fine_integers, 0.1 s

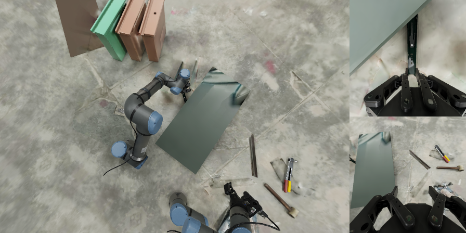R 368 -373 416, 46 -3 -89, -2 -100 2, 87. L 719 344 19, 1 2 -100, -86 50 0, 24. Camera 304 33 1230, 14 14 -98, 70 -71 0
36841,-37316,41649,30223,-266,7406,8718,71945,34376,1919,-15577,27091,168,2399

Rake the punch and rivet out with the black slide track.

36842,-37320,41654,30221,-267,7407,8720,71220,33101,1942,-15497,27131,164,11
